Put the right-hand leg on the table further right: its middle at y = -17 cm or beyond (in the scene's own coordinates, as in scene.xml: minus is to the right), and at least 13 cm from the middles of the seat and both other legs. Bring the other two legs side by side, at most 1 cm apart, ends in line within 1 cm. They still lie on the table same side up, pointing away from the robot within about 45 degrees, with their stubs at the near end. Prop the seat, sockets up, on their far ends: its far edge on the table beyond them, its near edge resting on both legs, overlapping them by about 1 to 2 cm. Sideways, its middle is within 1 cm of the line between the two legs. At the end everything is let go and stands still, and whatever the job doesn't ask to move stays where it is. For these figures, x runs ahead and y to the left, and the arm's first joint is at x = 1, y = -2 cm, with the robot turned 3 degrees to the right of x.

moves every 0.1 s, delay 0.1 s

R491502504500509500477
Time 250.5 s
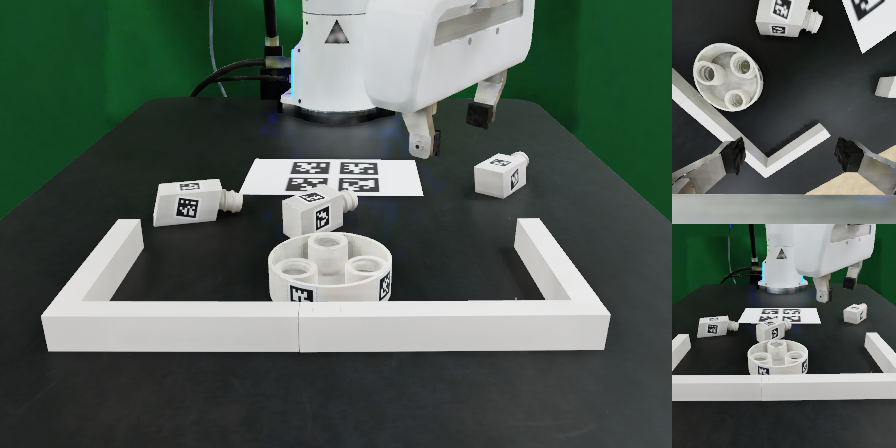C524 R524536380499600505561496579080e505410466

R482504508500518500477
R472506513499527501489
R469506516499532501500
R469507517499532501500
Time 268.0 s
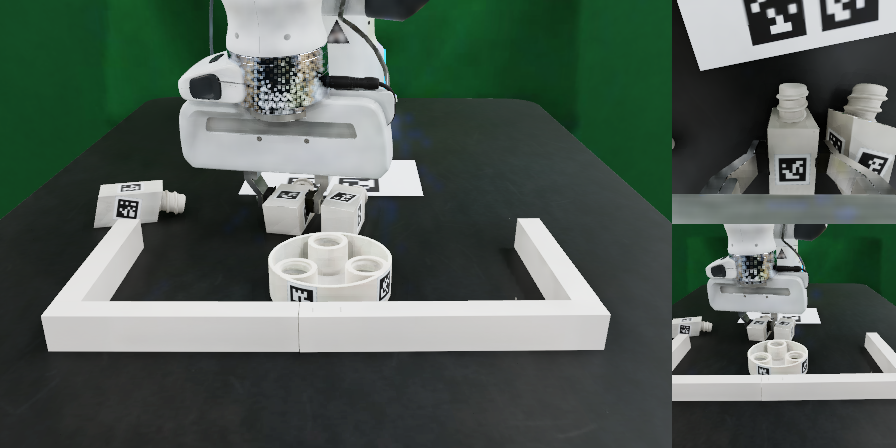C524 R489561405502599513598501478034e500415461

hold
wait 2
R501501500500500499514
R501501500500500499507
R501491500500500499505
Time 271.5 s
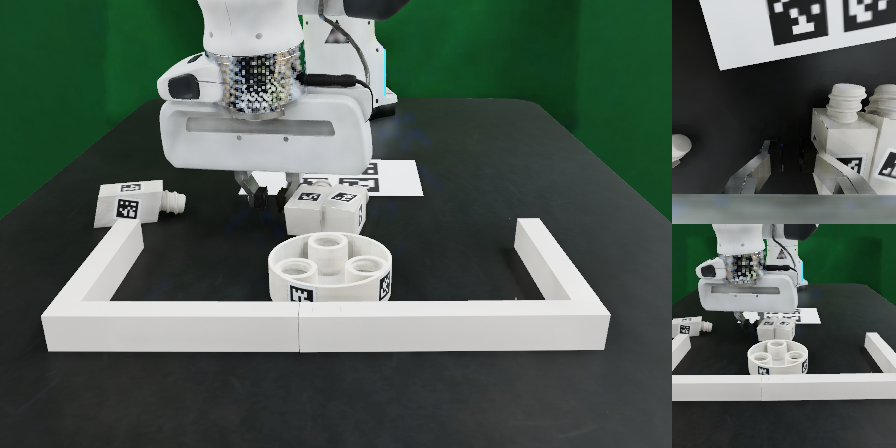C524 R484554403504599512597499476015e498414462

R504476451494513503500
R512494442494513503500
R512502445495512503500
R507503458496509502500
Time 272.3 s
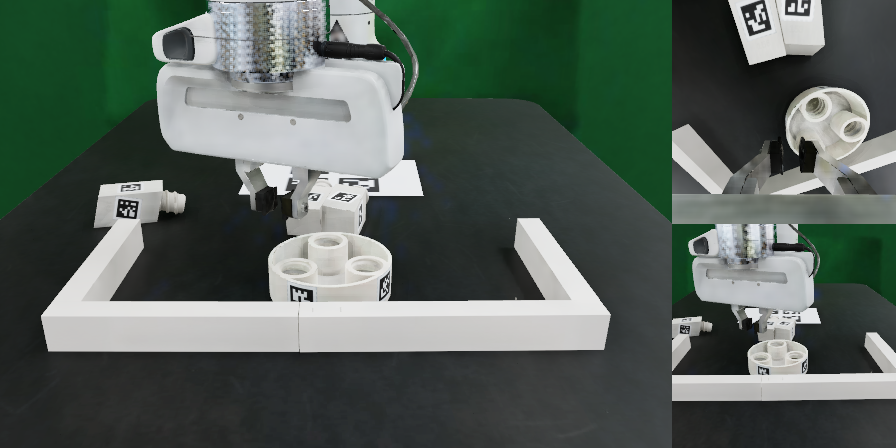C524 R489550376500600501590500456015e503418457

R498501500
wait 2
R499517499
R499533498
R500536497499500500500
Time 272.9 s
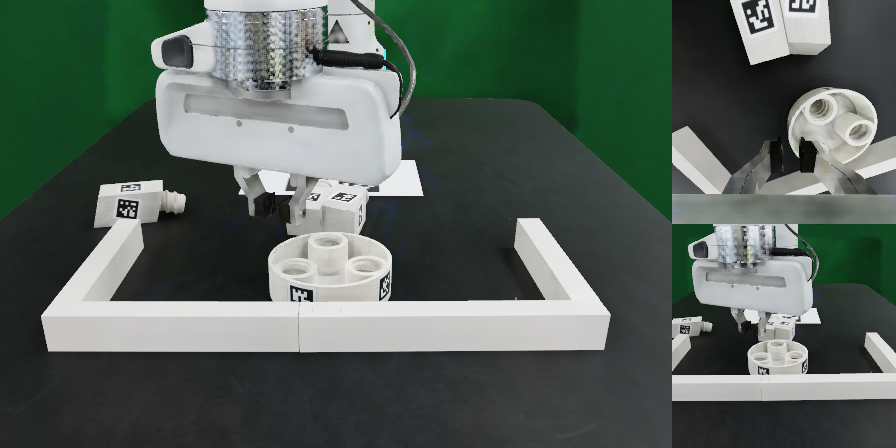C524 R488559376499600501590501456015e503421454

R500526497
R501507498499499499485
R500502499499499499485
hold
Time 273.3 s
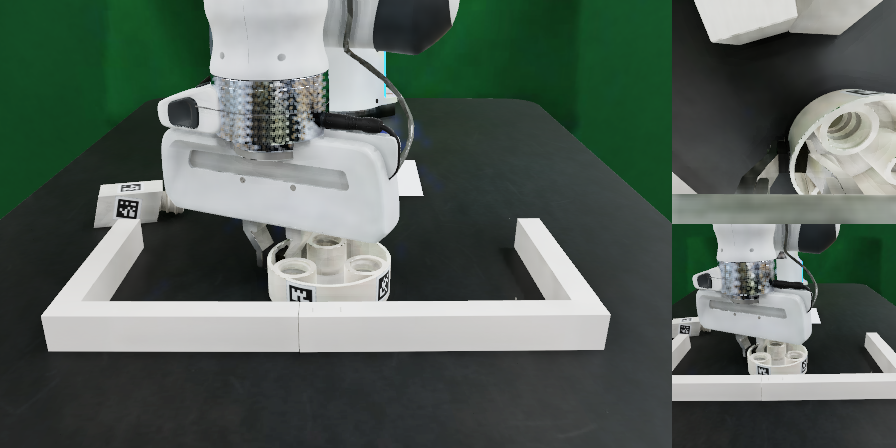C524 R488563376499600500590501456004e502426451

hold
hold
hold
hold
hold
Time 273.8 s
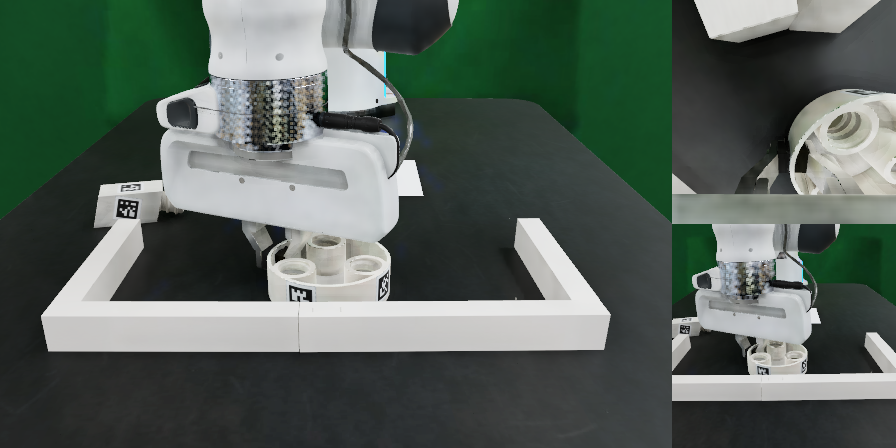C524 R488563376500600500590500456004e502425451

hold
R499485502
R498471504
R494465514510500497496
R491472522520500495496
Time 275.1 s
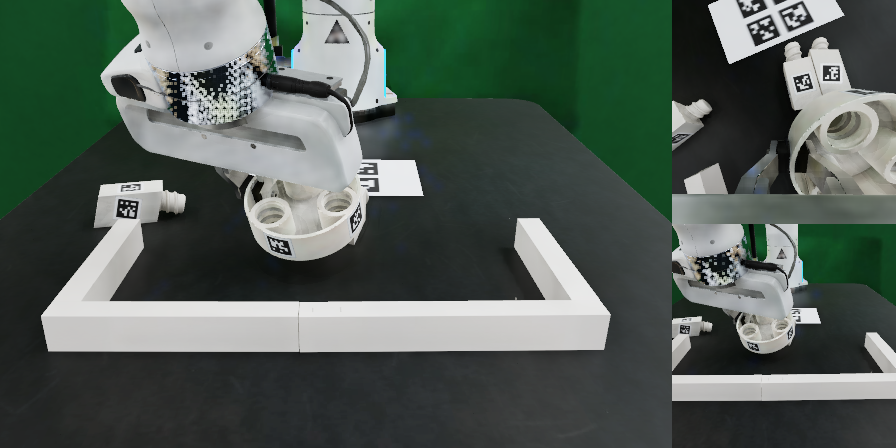C524 R483551388512589543591507458004e497424452

R499498501
R499498501
R499498500
hold
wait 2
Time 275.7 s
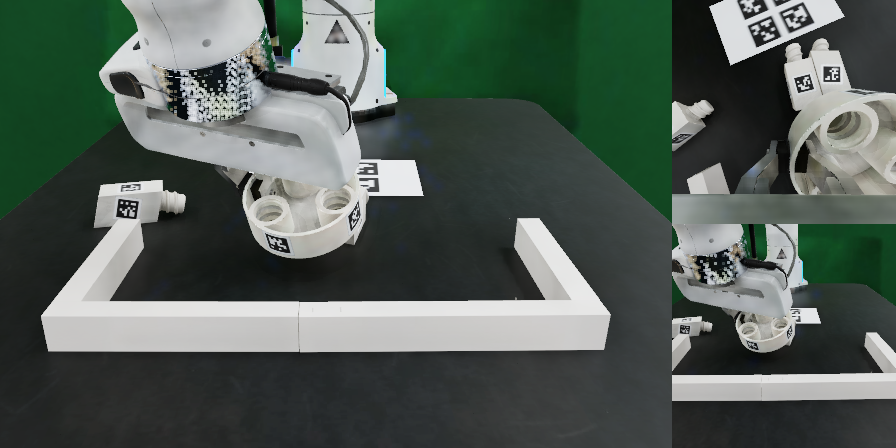C524 R483551388512589543591508458004e497424452

R501507504500501501496
R503514508
R503517509500501502496
R503513506
R501504501
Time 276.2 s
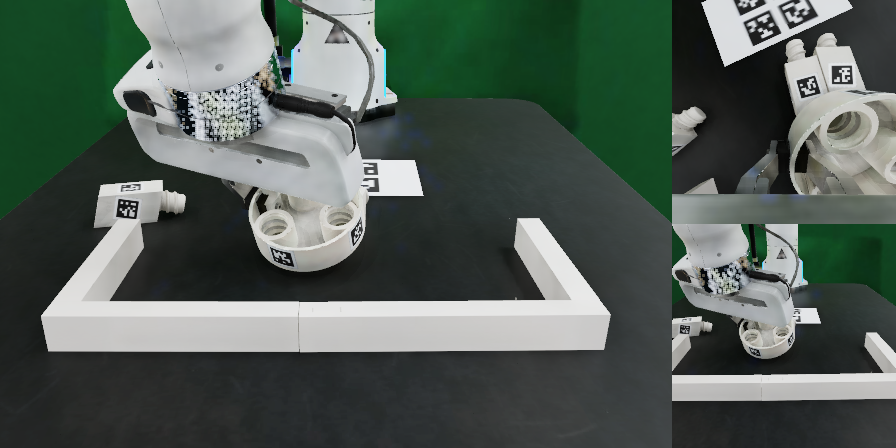C524 R484556392511589543590510457004e498424452

hold
hold
hold
R500501500499500500514
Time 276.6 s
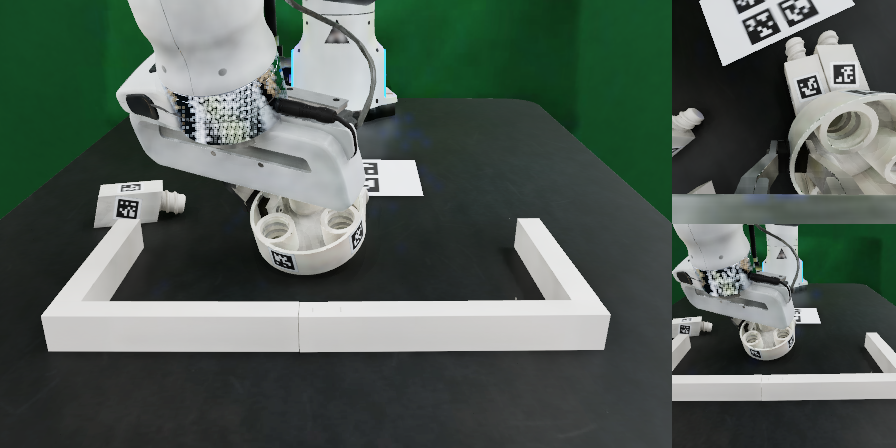C524 R484556391511590543590510457005e498425452

R500501500499500500511
R501501500500500500508
hold
hold
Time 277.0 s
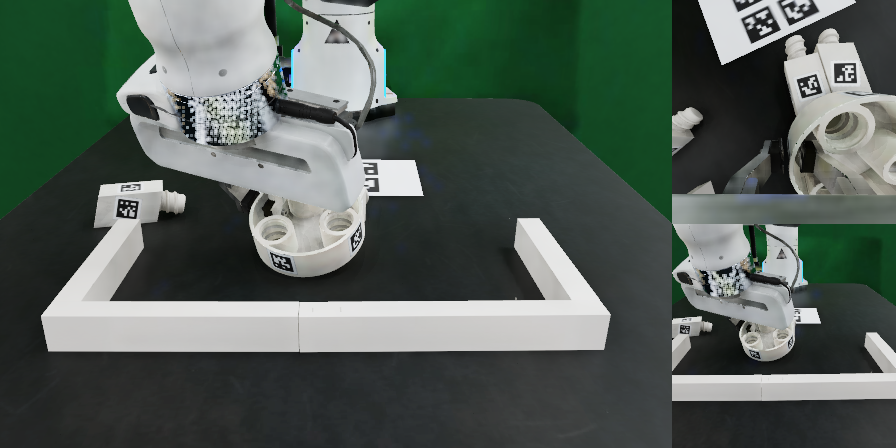C524 R484556391511590543590510457015e498424452

hold
R499495498
R498489495
R497478490
R496471487
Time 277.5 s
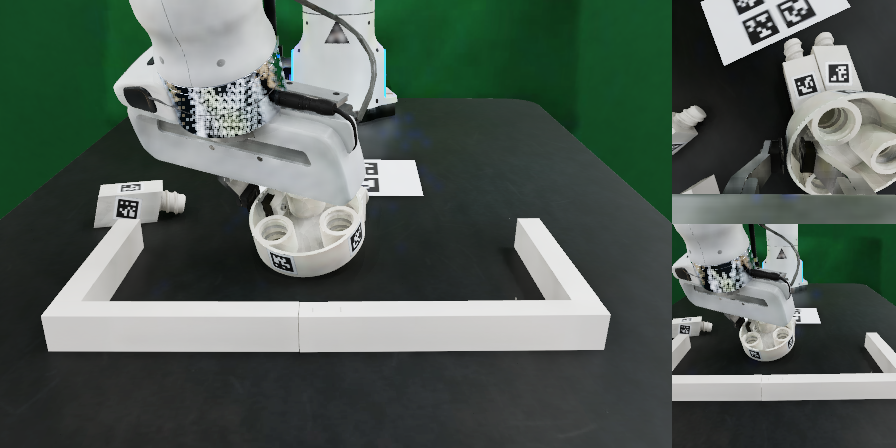C524 R484552389511590543590509457015e498423453

R496471487
R496475489
R497484493500500500540
R498489495500500500540
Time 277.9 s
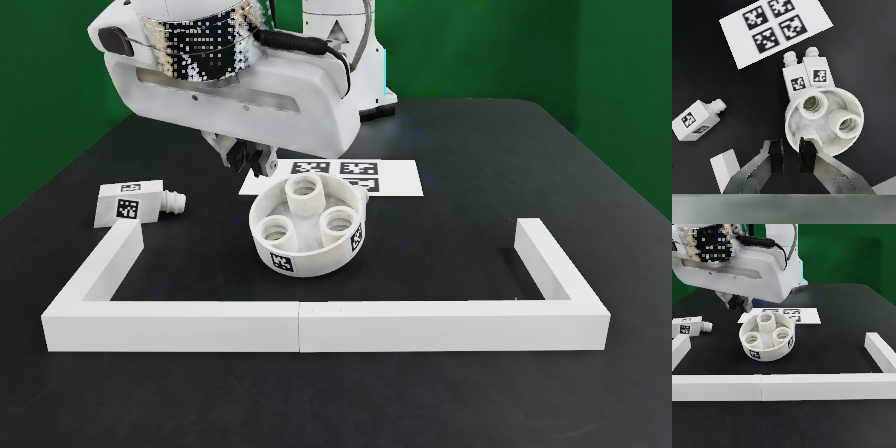C524 R483542384511590543590509457029e498421455

R499496498500500500540
R499499499501500500531
R499500500501500500518
R499500500500500501506
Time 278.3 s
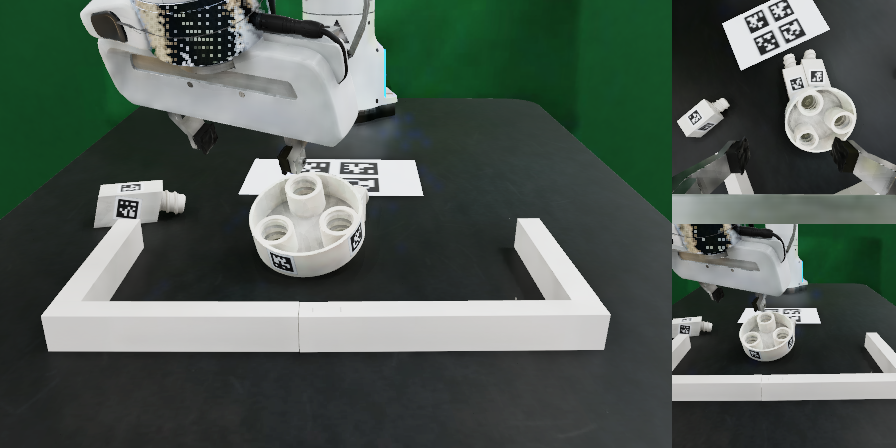C524 R482540384512590543590509456078e498421455

hold
hold
hold
hold
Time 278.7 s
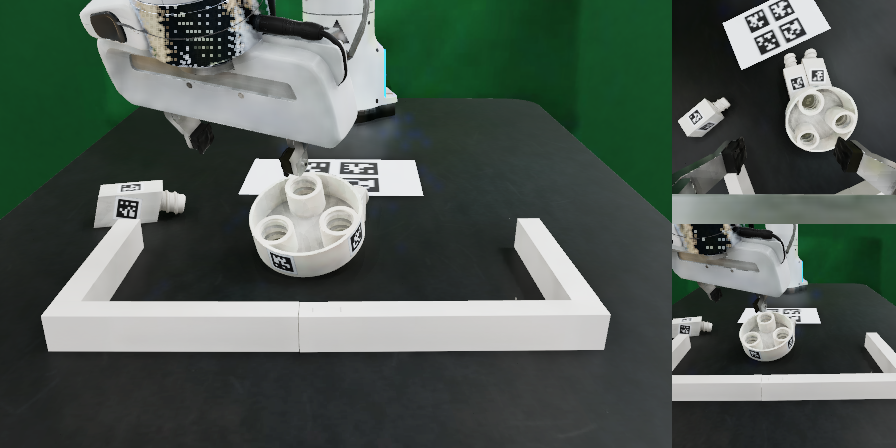C524 R482540384511590543590510457079e498421455

hold
hold
hold
hold
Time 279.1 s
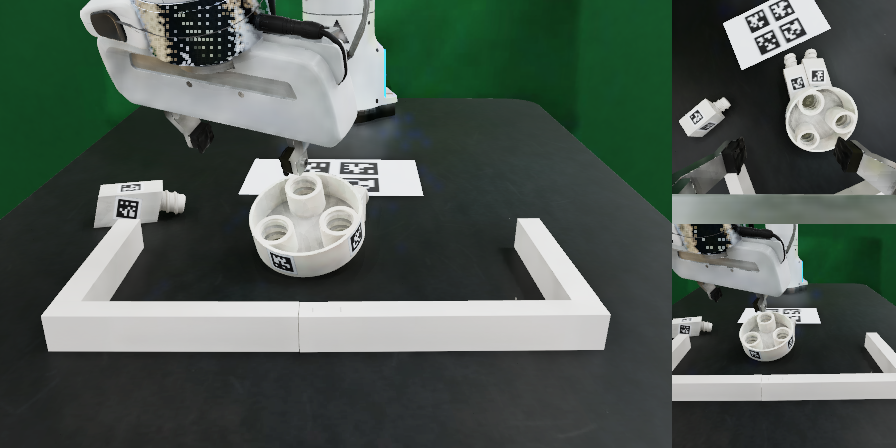C524 R482540384511590543590510457079e498420455

hold
hold
hold
hold
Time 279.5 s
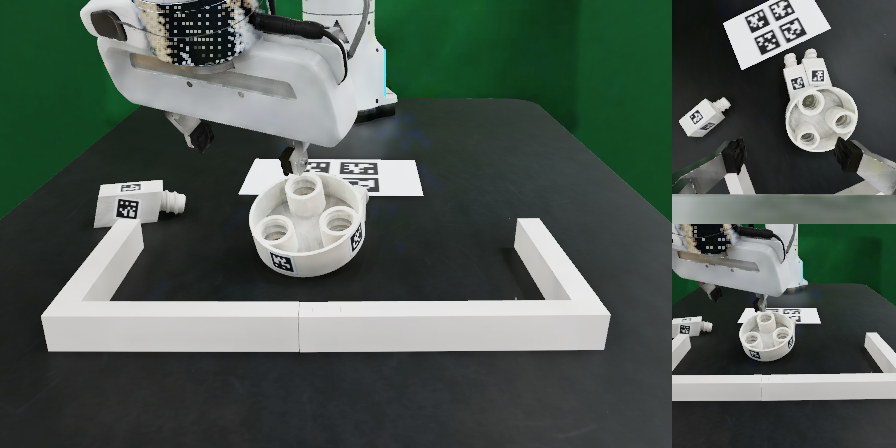C524 R482540384511590543590510457079e498420455

hold
hold
hold
hold
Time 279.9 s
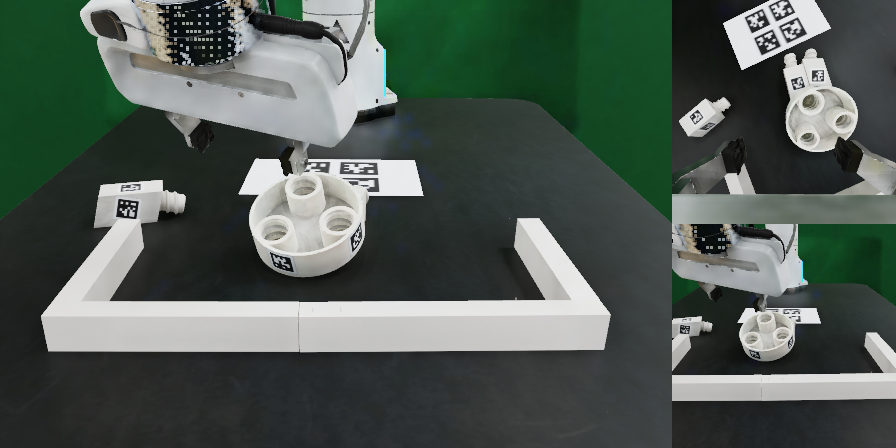C524 R482540384511590543590510457079e498420455

done
